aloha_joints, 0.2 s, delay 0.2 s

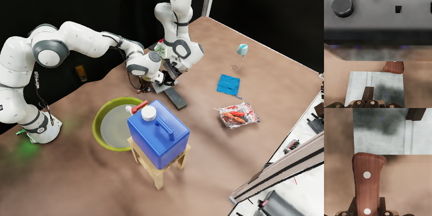R joints 78 40 -10 -94 26 120 -28, 166 90 52, -31 -7 -95, 94 -18 -30, 28. L joints -53 6 15 -153 -73 134 120, 233 193 73, -36 -57 -74, -93 17 32, 0. Camera 842 -366 1004, -41 39 -82, 68 73 0
[-0.928, 0.099, 0.264, -2.670, -1.276, 2.339, 2.102, 0.00, 1.355, 0.703, -0.173, -1.636, 0.452, 2.100, -0.483, 0.31]

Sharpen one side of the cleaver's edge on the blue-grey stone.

[-0.930, 0.143, 0.258, -2.641, -1.300, 2.340, 2.143, 0.00, 1.348, 0.707, -0.171, -1.626, 0.459, 2.080, -0.486, 0.00]
